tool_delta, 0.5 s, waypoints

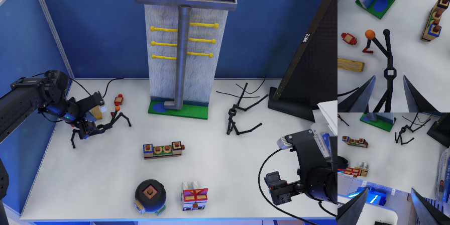R 271 488 230, -15 82 55, 96 0 27, 87. L -233 609 461, 45 86 24, 45 1 -89, 55. Camera 703, 1 76 65, 100 -1 0

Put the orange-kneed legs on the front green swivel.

R500500500500500500501 L497500523500499499499
